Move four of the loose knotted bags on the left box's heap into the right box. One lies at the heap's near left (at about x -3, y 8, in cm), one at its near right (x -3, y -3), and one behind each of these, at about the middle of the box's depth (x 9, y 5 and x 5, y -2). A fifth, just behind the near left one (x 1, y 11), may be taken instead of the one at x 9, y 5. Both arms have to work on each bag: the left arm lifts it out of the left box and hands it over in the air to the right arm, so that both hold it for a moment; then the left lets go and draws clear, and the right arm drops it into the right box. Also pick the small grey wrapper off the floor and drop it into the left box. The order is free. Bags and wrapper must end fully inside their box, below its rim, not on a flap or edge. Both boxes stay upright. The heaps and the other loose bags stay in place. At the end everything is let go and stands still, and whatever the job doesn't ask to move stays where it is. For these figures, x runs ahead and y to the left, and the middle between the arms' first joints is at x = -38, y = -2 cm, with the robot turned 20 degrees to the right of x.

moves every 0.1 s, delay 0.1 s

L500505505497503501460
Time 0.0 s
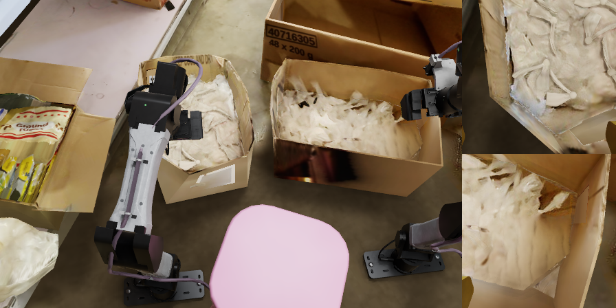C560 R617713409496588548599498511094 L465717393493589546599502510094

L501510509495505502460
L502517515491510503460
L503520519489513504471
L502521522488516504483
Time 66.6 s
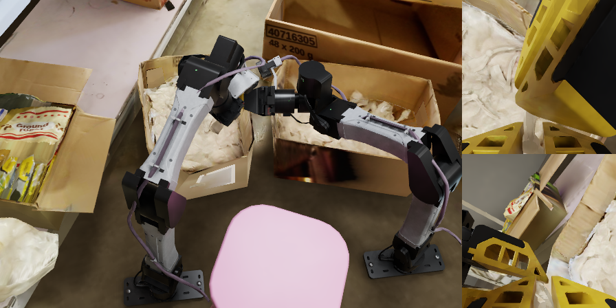C560 R503712413401508506510581557008 L498717406517591537574513434011

hold
hold
hold
hold
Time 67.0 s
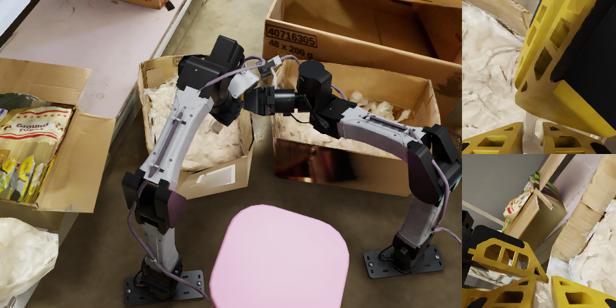C560 R503712413401508506510582557008 L498717406517591537574513434011

hold
L501500500500500499515
L500500500500500499515
L500500500500500499509
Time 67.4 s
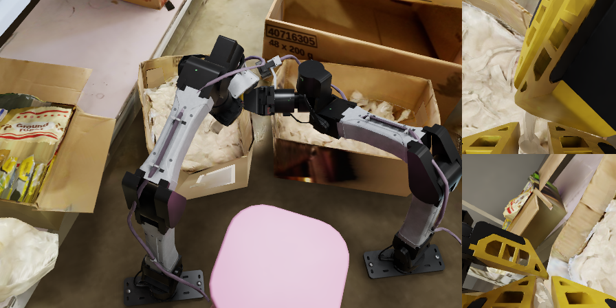C560 R503712413401509506511581557008 L498717406517591537574513434025

hold
hold
hold
L499494496502500499500
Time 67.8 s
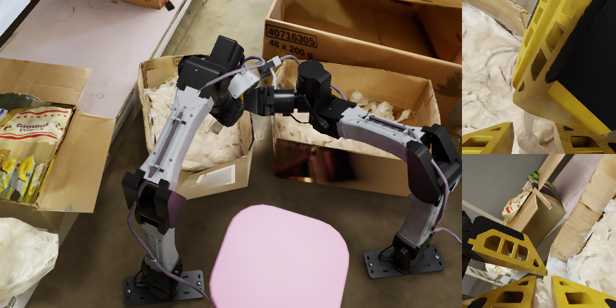C560 R503712413401509506511581557008 L498717406517591536574512434026

L498486494504500498500
L496477490507500497500
L493469486510500496500
L489470491508499496500
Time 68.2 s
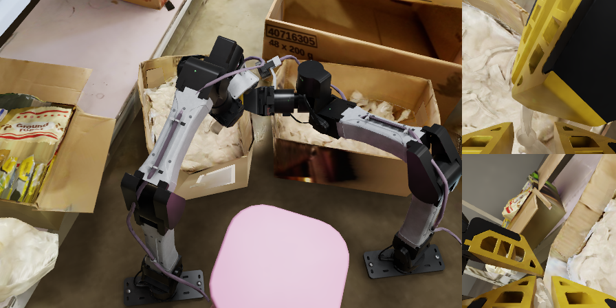C560 R503712413401509506511581557008 L497714404519590539574513434026

L486476498504498498500
R512497499 L482485509499497499500
R523495499 L478489519498495500500
R536494497499501500492 L480501523497495501500
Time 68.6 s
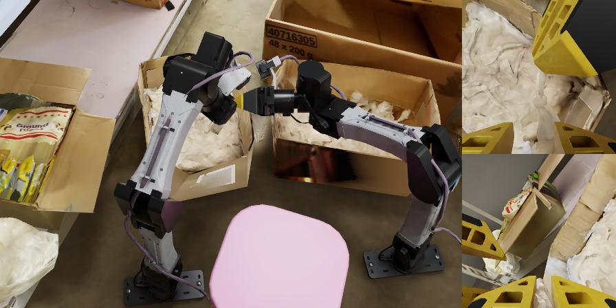C560 R506712414401510508512582557008 L491709405518590540578512438026

R547493496499503499492 L484508523496496501500
R543494493499502499492 L488509518497497500500
R542498493499503498492 L490510516497497500500
R543504495497504496492 L492512514496497500500
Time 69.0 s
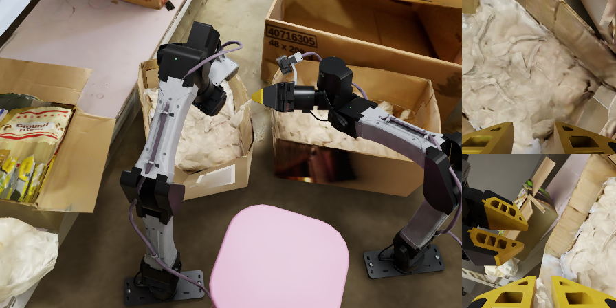C560 R517710415401511513516582555008 L487712410515592536581509441026

R545507496497505495492 L494515514496496501500
R545506498498505496492 L494518514495495501500
R545507497499505497492 L494519513495494501500
R543510497498505496492 L494521513494494501500
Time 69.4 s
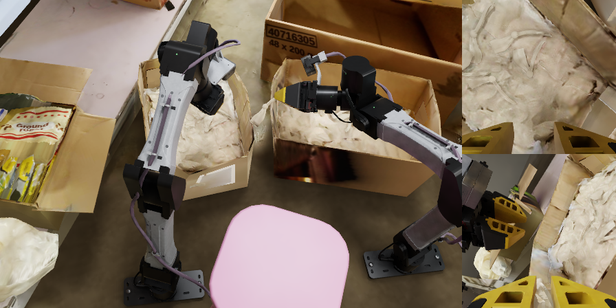C560 R534711417404518523527583548008 L486717413514594531583506444026

R542513497498505496492 L494526512493493501500
R542513497498505496492 L494528511492493502500
R541514497498505496492 L494528510493493502500
R541516498498504496492 L495528510493493502500
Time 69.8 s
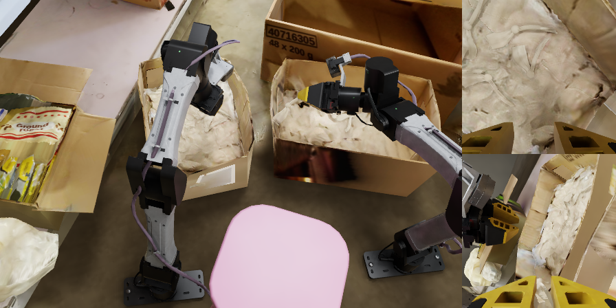C560 R546714419408524530535584542008 L485724415512596526585504447026

R540517498498504496492 L494529510493492502500
R538518498498504496492 L494528510493492502500
R537518497499504496492 L494529509493492503500
R538519497499504497492 L494530508493492503500
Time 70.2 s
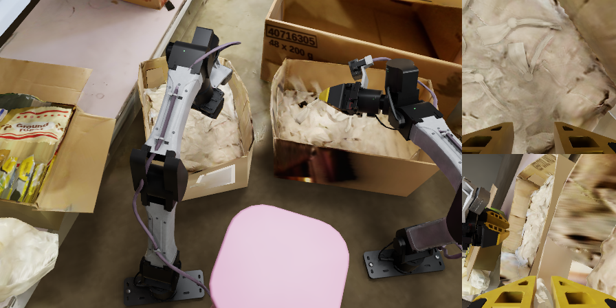C560 R560719422412530538543583535008 L485731417510597520588501452026

R536520498499504497492 L494529507493492503500
R535523498498504496492 L494530507494493503500
R533524497498503496492 L494529507495494503500
R530523497499503497492 L493528505495494503500
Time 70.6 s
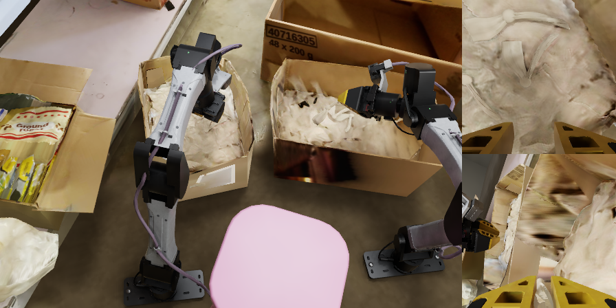C560 R575725424419536545551581527008 L486740418509599515590498457026

R520518496 L493522504496495503500
R513520495499500499492 L493519504497496503500
R510522494498500499492 L493518504498497503500
R509524494497501499492 L493517504498498503500
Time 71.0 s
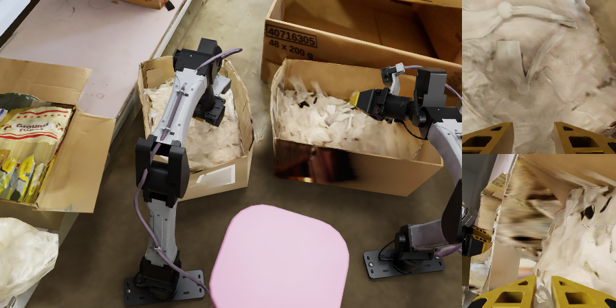C560 R579728425421538548554580526008 L486744419508599513591498459026

R509522495497501499492 L493515503498498503500
R508520496497501500492 L493513503499498502500
R507519497497501500492 L493512503499498502500
R506519497497501500492 L493510502499498503500
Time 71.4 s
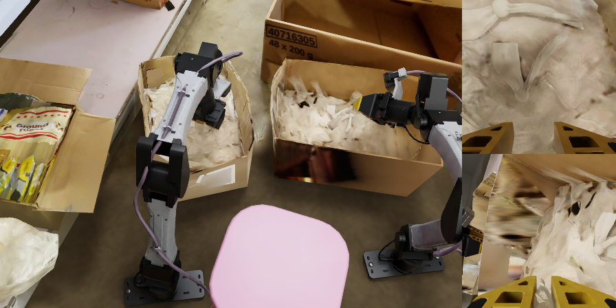C560 R582732425422540549556580523008 L486748419508599512591497459026

R506519498497501499492 L493508503500498503500
R507519498497502499492 L493508503500498502500
R506518498497502499492 L494508502
R504516497 L494505502
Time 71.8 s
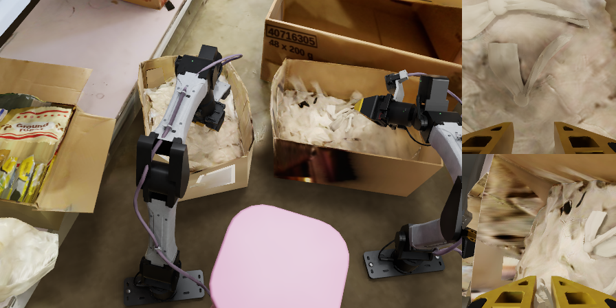C560 R583734425424541550557579522008 L486750419508599511591497459026

R503513497 L493502502500498502500
R502512497 L493501502501498502500
R502512496 L494501502
R502512496 L494500502
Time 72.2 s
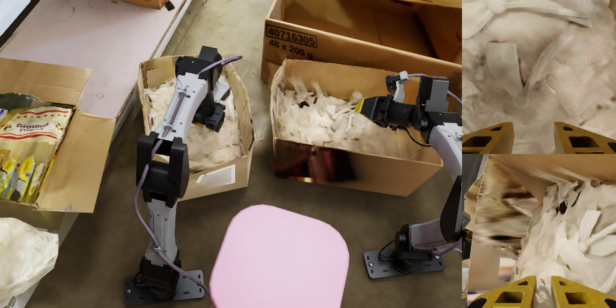C560 R584735425425542551558579521008 L486751419508599511591497459026

R501509497 L494499502
R500505498 L496499502
R499502499 L497499501
L499498501
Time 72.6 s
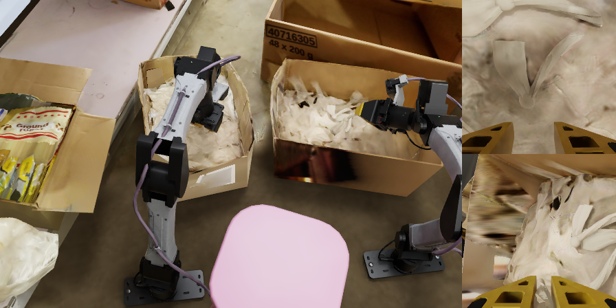C560 R584738424425543550558579519008 L484751419506599511592499461026

hold
hold
R499500499500499501524 L498505502500501500500
R499500499500499501524 L496511503
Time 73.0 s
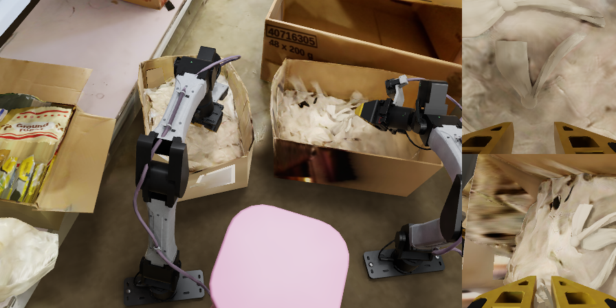C560 R584738424424542550558579520014 L484751420506599512592499461026

R500500499500499501517 L495514503499502500500
L496514499
L499513499499503500500
L500513498499503500500
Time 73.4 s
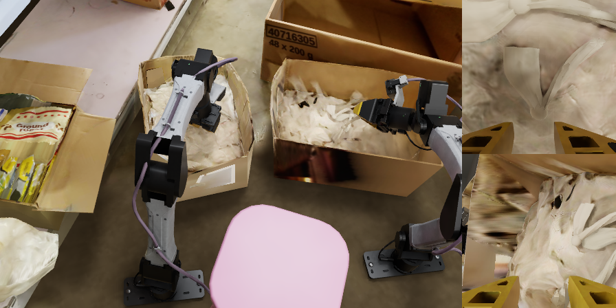C560 R584738424424542549557580520031 L482755421506599512592499461026

L501510498
L501507498
L501506498
L501505498
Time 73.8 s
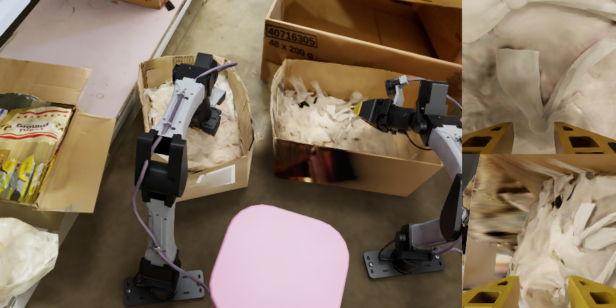C560 R584738424424542549557580520031 L482758421506599512592499461026

L501504498
L501502498
L501501498
hold
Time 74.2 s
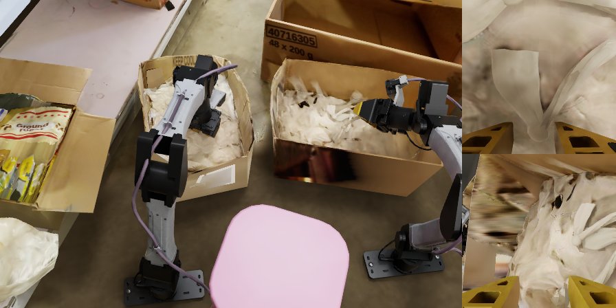C560 R584738424424542549557580520031 L482759421506599512592499461026

hold
hold
hold
hold
hold
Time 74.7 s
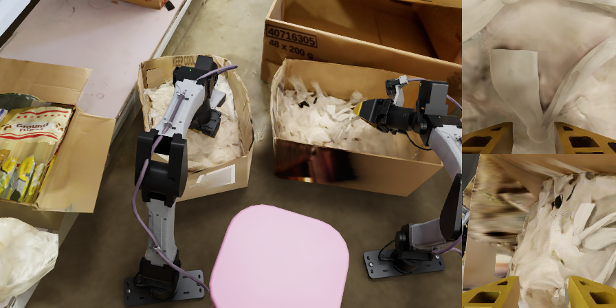C560 R584738424424542549557580520031 L482760421506599512592499460026

hold
R499489496 L500499499500500500483
R499479491501498501500 L500499499500500500483
R491467486503497502500 L501500499500500500492
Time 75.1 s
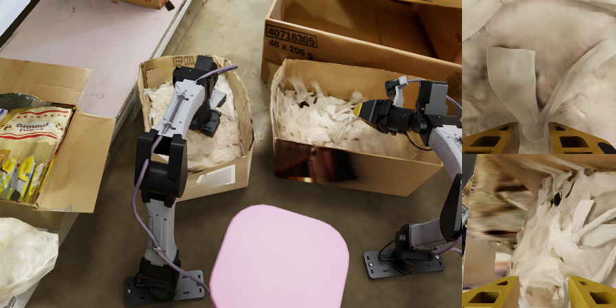C560 R584739422423544547556581516031 L482759420506599512591499459011

R483452485508496502500
R480449486509497502500
R473454483507496503500
R468460482504497504500
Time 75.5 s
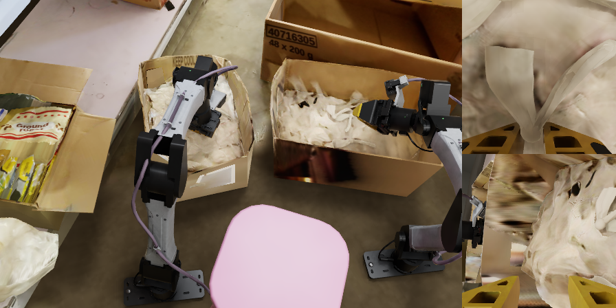C560 R580730417421540546554581523031 L482759420506599512591499459011

R467464482502498503500
R467464483502499503500 L500491499
R467465485503500503500 L499483499
R468465486504501504500 L499476499
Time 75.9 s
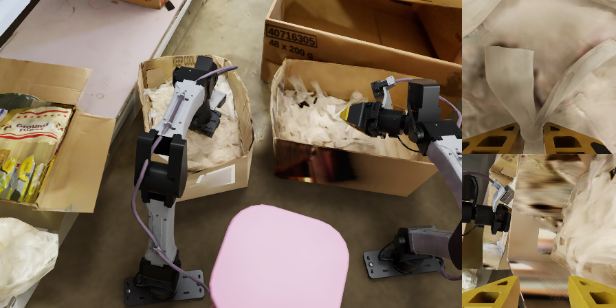C560 R568724410417538540550583526031 L482759418505599509591499459011

R467465486504502504500 L503465502507502498500
R466467485503502504500 L505457502512505497500
R467469487502502504500 L506453499513506497500
R467469488502503504500 L509451493513507497500
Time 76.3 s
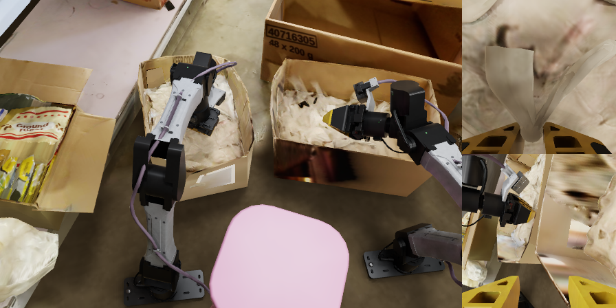C560 R556720404414536536547583529031 L482750417507599515591500458011

R465467489503503505500 L512454489513508496500
R466467490503503505500 L515457486513509496500
R466469491503503505500 L516460480512510496500
R464472493502504505500 L518467476510510496500
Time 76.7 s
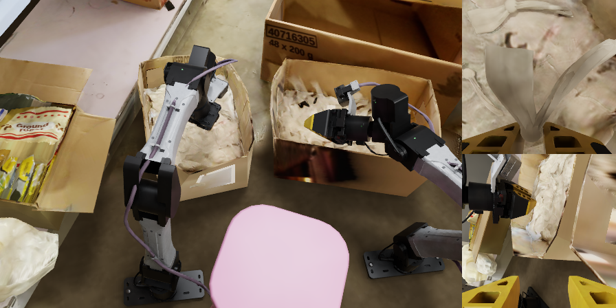C560 R544715398412534532544584532031 L484735412511595529587505451011

R464474493502504505500 L518473476509509497500
R463474495502504505500 L519475474509509496500
R464474496502503506500 L518477474509509497500
R466475497502503506500 L517479476508508497500
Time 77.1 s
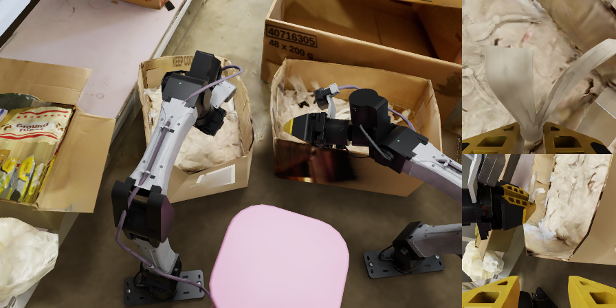C560 R529713393410532530541584535031 L490724402518590539582508444011

R475477499502504505500 L513484483506506498500
R479477500502504505500 L511489487505504498500
R481476502502504505500 L509493489503503499500
R482477501502503505500 L509494490503503499500
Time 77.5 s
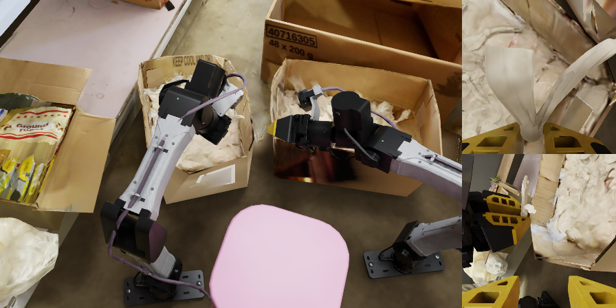C560 R523713393410531530541585535031 L492720397522587543579510440011

R484478501502503505500 L507494492503502499500
R486478501502503505500 L506496493
R489477501502503506500 L505497496501501500500
R490478501502503505500 L505498497501500500500
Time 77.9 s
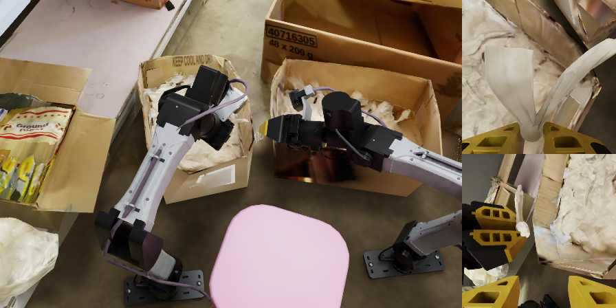C560 R519713393410531530541585535031 L494718394524586546577511438011

R489479501502502505500 L505498497502501500500
R488480502502502505500 L505497496
R490480502502502505500 L504497497
R492479501501502505500 L503498498501500499500
